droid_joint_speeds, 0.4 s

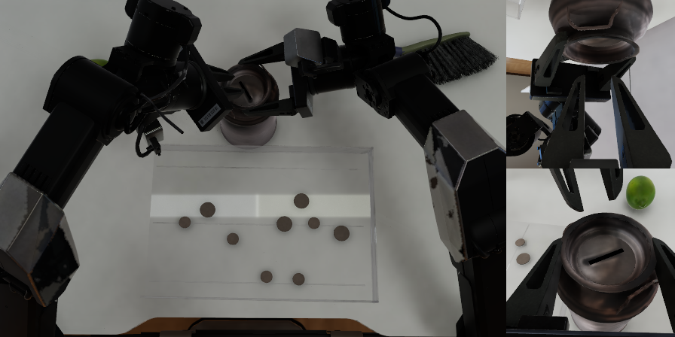R joints 24 134 -109 17 67 -41, 409 16 154, -9 96 -25, 99 10 1, 70. L joints -31 123 -132 59 -17 -157, 394 40 194, 33 -56 -76, 86 51 0, 23. Camera 103 1 876, 25 1 -97, 0 -100 -1

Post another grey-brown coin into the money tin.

[0.00, 0.02, -0.03, 0.04, -0.01, -0.02, 0.07, 0.00, -0.02, 0.05, -0.04, -0.01, -0.01, 0.76]
